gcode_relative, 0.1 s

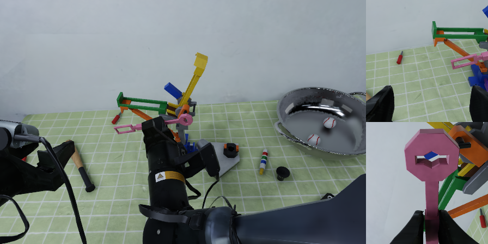R 340 80 216, 98 17 -5, -1 -24 -97, 10. L 242 241 283, 90 -18 -40, -21 -98 -4, 59. Camera 13 14 547, 71 4 -70, 0 -100 -7

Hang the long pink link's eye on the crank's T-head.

T1 G91 G1 X4.9 Y-0.2 Z-3.4 A0.3 B0.2 C-0.2 S0.0
T2 G91 G1 X0.0 Y0.0 Z0.0 A0.0 B0.0 C0.0 S59.8
